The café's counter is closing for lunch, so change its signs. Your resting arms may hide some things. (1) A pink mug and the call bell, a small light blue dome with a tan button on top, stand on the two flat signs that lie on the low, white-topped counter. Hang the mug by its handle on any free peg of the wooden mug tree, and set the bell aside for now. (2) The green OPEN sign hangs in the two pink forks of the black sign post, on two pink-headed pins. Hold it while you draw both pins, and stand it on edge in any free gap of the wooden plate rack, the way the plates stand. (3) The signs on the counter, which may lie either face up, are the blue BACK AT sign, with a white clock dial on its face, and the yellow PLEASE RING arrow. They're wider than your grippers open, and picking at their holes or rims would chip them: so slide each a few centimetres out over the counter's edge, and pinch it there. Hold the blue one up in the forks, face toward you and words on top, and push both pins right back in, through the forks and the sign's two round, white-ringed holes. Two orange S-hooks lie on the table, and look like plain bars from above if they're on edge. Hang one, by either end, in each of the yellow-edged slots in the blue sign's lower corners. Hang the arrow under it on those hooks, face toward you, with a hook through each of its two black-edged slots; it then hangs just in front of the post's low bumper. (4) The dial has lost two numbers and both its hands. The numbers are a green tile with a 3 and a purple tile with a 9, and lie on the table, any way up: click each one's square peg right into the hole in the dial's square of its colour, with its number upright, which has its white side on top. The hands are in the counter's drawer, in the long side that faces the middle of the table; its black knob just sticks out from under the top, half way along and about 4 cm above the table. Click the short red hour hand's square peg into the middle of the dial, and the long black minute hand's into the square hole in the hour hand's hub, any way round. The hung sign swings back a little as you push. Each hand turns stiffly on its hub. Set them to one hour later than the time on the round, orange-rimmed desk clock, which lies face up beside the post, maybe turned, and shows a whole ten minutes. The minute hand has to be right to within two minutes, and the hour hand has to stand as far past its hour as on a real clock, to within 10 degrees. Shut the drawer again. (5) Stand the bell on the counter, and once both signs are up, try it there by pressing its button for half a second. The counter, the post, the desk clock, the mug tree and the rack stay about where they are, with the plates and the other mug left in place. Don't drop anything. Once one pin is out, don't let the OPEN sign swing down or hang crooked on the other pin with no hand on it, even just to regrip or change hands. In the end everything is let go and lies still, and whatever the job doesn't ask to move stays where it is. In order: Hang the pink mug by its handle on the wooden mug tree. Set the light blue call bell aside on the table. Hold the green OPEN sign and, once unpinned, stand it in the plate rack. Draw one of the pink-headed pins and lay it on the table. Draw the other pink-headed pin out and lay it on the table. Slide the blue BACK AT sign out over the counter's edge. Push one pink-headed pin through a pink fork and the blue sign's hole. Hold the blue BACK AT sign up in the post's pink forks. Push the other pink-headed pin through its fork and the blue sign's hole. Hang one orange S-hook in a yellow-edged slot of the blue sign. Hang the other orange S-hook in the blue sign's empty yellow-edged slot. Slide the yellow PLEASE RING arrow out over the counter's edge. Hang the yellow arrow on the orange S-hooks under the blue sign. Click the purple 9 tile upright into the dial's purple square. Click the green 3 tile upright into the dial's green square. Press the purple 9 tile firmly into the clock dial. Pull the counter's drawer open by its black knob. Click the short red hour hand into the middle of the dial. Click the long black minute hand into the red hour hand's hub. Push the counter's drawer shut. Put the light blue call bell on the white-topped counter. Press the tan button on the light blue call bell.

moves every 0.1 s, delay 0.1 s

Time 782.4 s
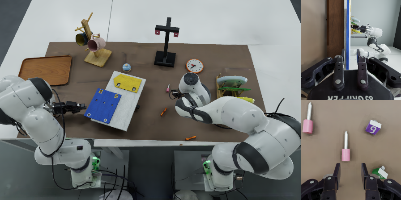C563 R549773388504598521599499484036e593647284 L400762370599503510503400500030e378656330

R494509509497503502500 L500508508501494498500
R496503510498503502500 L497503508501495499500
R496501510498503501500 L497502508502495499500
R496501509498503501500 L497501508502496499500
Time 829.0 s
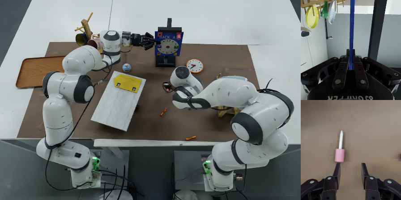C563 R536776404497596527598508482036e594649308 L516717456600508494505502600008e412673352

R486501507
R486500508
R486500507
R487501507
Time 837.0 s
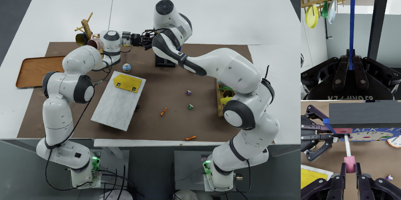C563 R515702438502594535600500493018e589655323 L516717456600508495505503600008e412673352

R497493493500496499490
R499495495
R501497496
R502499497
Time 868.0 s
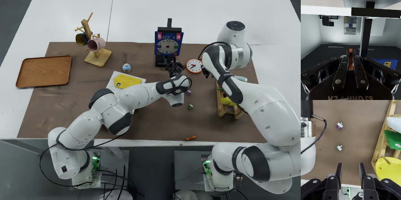C563 R580715392500600501600500510030e598648273 L540752453502502600400503502008e456688330

L502506510
L503506508
L503506506
L503505505
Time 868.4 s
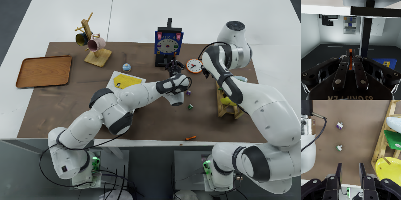C563 R580715392500600501600500510030e598648273 L540752455501501600400503501008e456689330

L503505505
L502505505
L501503505
L500502503
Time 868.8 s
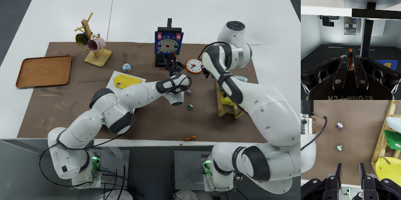C563 R580715392500600501600500510030e598648273 L541753456502502600400504502008e457690331

hold
hold
L501499499
L501499499
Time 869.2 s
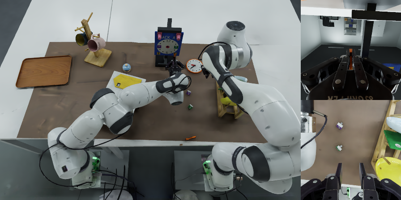C563 R580715392500600501600500510030e598648273 L541754456502503600400504502008e457691331

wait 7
L500502499
L499504499
L499507499
L499509499
L499507499
L499504500
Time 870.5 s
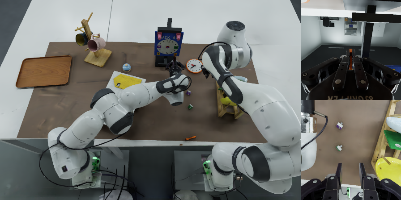C563 R580715392500600501600500510030e598648273 L541756456502503600400503502008e457691331

hold
hold
L499499500500499499517
L499499500500499499517
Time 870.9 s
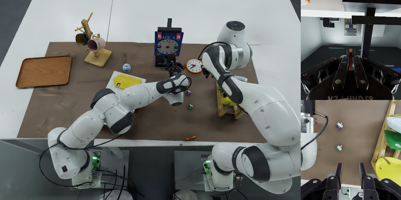C563 R580715392500600501600500510030e598648273 L541756456502503600400503502008e457692332

L499499500500499499517
L499500500500499499505
hold
hold
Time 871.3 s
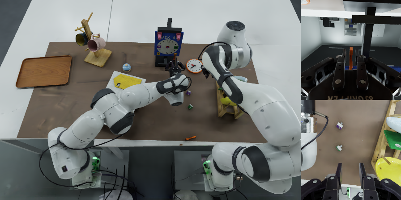C563 R580715392500600501600500510030e598648273 L541756456502503600400503502024e457692332

hold
hold
hold
hold
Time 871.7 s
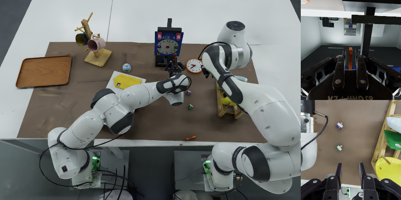C563 R580715392500600501600500510030e598648273 L541756456502503600400503502024e457692331

hold
L500500489
L500500478
L500502467499500498500
L498505459498500497500
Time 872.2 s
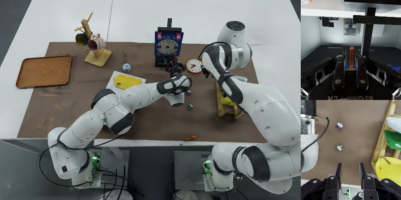C563 R580715392500600501600500510030e598648273 L542756453501503600400504501024e458691330

L495511454494498493500
L493514452491496489500
L491518447486494483500
L490521441483493479500
